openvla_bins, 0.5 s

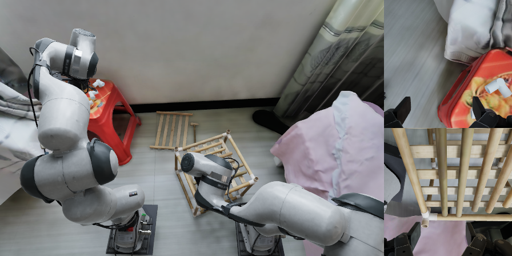R 171 213 985, 53 27 80, -36 -79 50, 69. L -538 -106 926, -45 67 59, -48 -74 47, 89. Camera 1345, 2 -54 -84

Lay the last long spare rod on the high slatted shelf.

149 112 121 128 128 128 255 128 128 128 128 128 128 255
